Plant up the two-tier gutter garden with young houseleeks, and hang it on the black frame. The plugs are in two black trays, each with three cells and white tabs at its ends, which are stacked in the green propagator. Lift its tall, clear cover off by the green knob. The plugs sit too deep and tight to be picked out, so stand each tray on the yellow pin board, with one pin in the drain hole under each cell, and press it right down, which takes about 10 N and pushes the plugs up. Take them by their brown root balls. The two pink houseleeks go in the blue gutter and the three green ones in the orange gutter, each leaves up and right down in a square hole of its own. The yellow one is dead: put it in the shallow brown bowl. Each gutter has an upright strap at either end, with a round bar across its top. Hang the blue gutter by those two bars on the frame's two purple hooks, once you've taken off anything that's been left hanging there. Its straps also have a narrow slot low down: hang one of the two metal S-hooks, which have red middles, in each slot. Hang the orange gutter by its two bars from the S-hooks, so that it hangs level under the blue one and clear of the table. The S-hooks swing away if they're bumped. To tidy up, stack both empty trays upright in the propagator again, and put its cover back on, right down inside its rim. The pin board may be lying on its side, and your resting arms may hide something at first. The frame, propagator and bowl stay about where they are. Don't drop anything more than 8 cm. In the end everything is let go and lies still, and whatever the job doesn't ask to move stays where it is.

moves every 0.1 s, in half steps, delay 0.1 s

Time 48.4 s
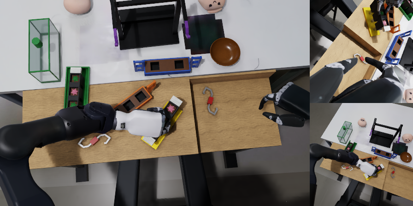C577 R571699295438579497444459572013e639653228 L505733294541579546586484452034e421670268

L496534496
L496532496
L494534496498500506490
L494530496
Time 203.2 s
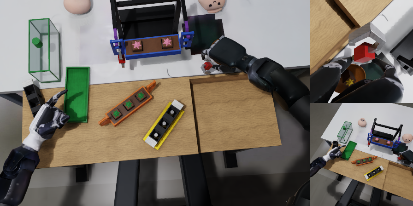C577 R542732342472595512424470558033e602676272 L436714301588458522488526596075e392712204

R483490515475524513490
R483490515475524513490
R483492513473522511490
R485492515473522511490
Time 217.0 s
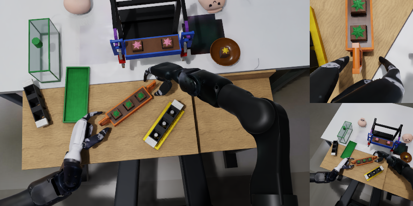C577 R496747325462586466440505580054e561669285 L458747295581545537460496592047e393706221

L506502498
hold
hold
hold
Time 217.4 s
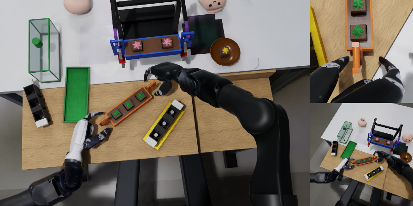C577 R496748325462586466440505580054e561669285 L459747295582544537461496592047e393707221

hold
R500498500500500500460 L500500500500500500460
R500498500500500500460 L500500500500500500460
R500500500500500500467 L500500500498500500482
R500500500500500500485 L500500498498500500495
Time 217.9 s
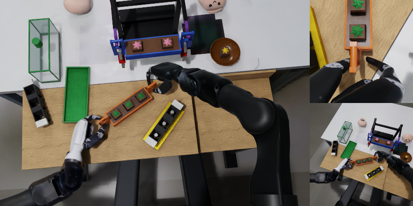C577 R496748324463586466440506580012e561669285 L458747295582544537460496592009e393707221

L502498498500500500495
L500498498500500500495
hold
R504466498500500502497 L498466496
R506432494498502502497 L498432490500502502495
R507402480498504508497 L495406476500504506495
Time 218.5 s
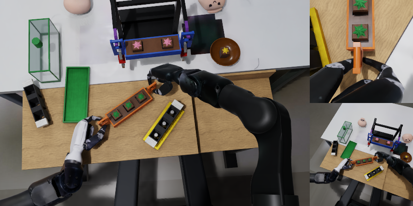C577 R497746322463586464440508580007e563667285 L459745293582545536460499592009e392705221

R506386466497506512497 L494396466501506512495
R528388467497516514497 L505400476503516512495
R545392472497524514497e589420478 L516406495503524512495e476402537
R560418493497528514497 L527432529501528512495e493410558
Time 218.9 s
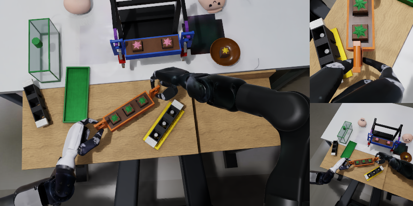C577 R499732315458583463444509583007e570654285 L460729288581549532465497594009e387695222

R567444515499532514497 L535450558505530512495
R557466523500526510497 L531464560508524508495
R553484523500524508497 L531484560506522506495e521460559
R557494527498528510497 L535496566504524508495e529460567
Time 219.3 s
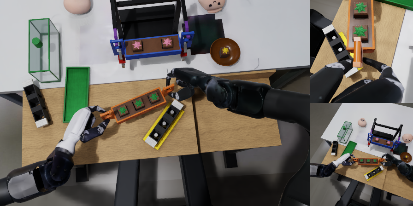C577 R509722314446578469459508591007e584647281 L466720294582554516484496599009e387683232

R557498527498528510497 L537494570504524510495
R550506534500526510497e531508489 L537500572506522508495
R546520536500524510497e522518493 L533516570504520506495
R540526536500522508497 L531528570502520506495e547496560
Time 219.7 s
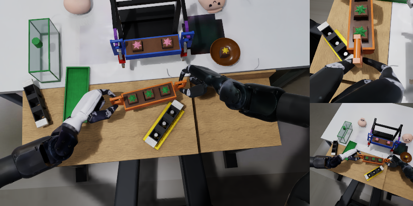C577 R518722318437575477474507596007e591648278 L472721305581558503500495600009e393678242

R529518523500516506497 L520520545502512504495e534490544
R515530525500510506497 L510528541504506508495
R506544534500508510497 L504544544504506508495
R504560536500510510497 L504560548502506508495
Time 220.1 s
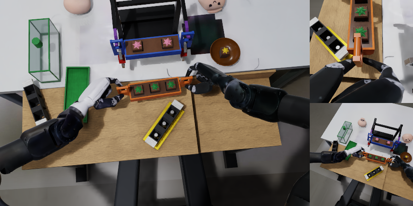C577 R523728324432571484484507598007e593655278 L476727316579561496510493599009e400679251

R503564530498508508497 L502566540500506508495
R501558528498504506497 L500560534500504506495
R497544526 L499550530500502506496
R497534520500502504497 L499542524
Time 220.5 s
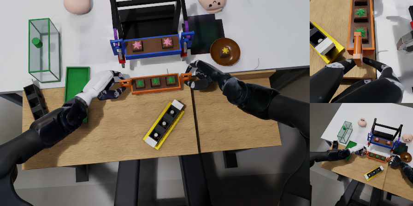C577 R523739330428568486488507599007e591665280 L476737324576564494514492599009e406685256

R497518512 L499526512
R495512512 L497520512
R493508518 L495518516
R495508518 L493518518
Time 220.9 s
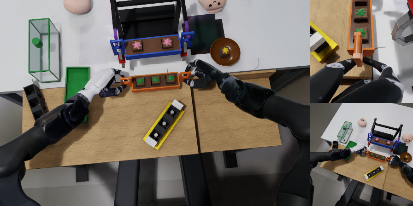C577 R523743332427567486488508599007e589670280 L476741327576565494514493599009e409687257

R495506516 L495516516
R495506516 L495514514
R495506514e496522498 L495512514
R495506514e496522498 L495514514
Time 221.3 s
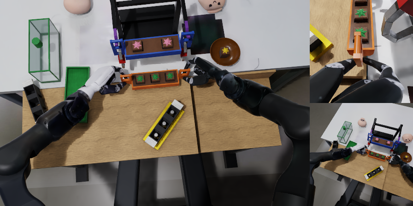C577 R523745336427567486488507599007e586673280 L476743330576565494514493599009e412689258

R498506510 L498512510
R498502504 L498510504
R498496504 L496504502e498512494
R498494504 Le498510494
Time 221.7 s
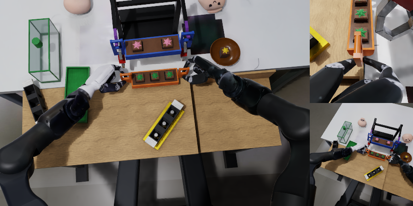C577 R523747337427567486488507599007e586676280 L475745331575565494514493599009e414690259

R498494502 L496506498
R498496502 L496506500
R498496502 L498502502
R498496502
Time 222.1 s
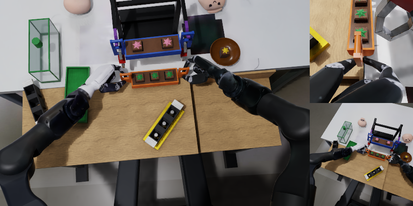C577 R522746337427567486488507599007e586676280 L475745331575565494515493599009e413691259

R498496502
hold
hold
R495500512504500498497 L498506510504500500496
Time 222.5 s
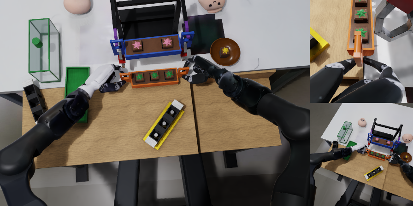C577 R522746337427566487488507599007e585676280 L475745331576565494514493599009e414692259

R495502524506498496497 L495510520508498498496
R492502534506498496497 L493512530506498498496
R492504538 L494512534
R492506542 L496508540
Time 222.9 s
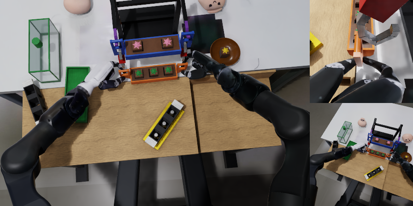C577 R522746341428568488487504599007e583677281 L474746335576564497514489598008e416694259

R492504544 L498504542e545524514
R494500538 L500496538e539520512
R495496530 L501496526
R495484526 L501482526
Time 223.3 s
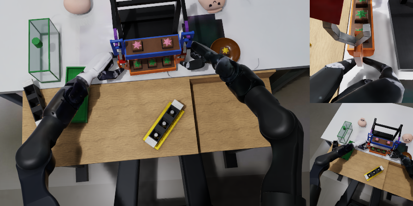C577 R520745350428569488486503599007e574681282 L473746343576565497513489598008e424697262

R494466532 L498464532
R496450532 L500448532
R497442528 L499440528
R497458516 L501454514
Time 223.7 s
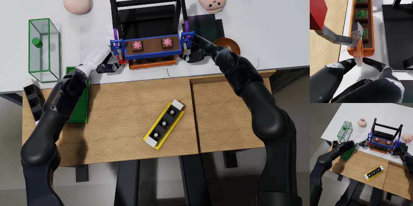C577 R520741354429569487486504599007e570681282 L473742347576565496513490599008e427696265

R498472506e514488501 L500470504
R500488496e522494499 L502482494e480504489
R505498488 L503492486e477510485
R509504484 L505500480
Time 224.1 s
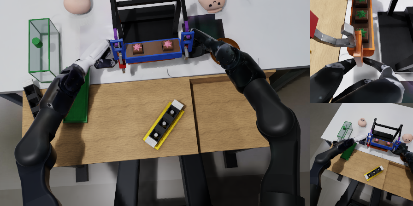C577 R519735355428569489487502599007e572677283 L472736349575566498513489599008e425693265

R507502486 L503500482
R504500492 L502496490
L502494496
L502494498
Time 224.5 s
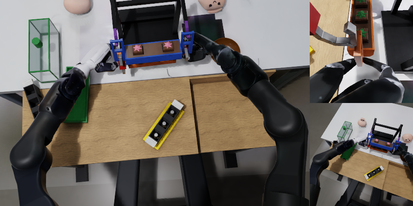C577 R520735353428568488487503599007e576676283 L472737346576565497513490599008e422694263

L502494500
L502494500
L502494500
L502494500
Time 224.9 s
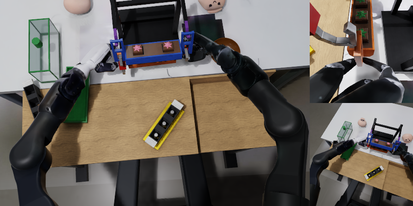C577 R520735352428568488487503599007e576676283 L472737346576565497513490599008e422694263

L502496500
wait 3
R502510502 L502506502
R502520504500500502497 L504516502
R504528504500502504497 L502524502500500504496
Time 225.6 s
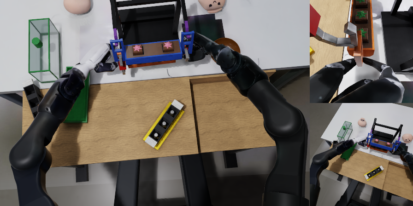C577 R519735353428568488487503599007e576677282 L472736347576565497513489598008e422694263

R504534500 L504526502
R504534500 L504526502
R504534500498500502497 L504526502
R502524498 L504520502
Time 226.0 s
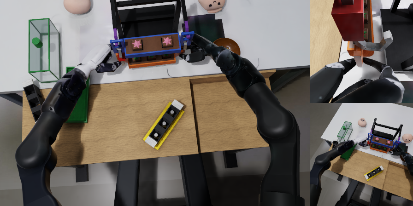C577 R520739354426567489487502599007e573681282 L472739347575566498513488598008e425695263

R502524498 L502518500
R502522498 L500518500
R500522500 L500520500
R502522498 L500520502
